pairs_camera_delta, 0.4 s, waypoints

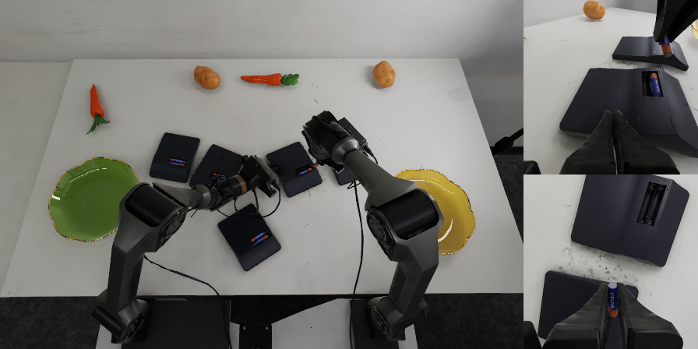R 172 -47 871, 19 23 95, 60 74 -30, 9. L 42 -21 917, 75 -35 56, 59 73 -33, 0. Camera 857, 0 -41 -91

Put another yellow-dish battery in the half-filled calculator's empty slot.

R: position x=-41 y=+2 z=+17 rotation rx=+3.0 ry=+2.7 rz=+3.4 grip=-9 | L: position x=-5 y=+10 z=+13 rotation rx=-1.8 ry=-2.2 rz=+1.0
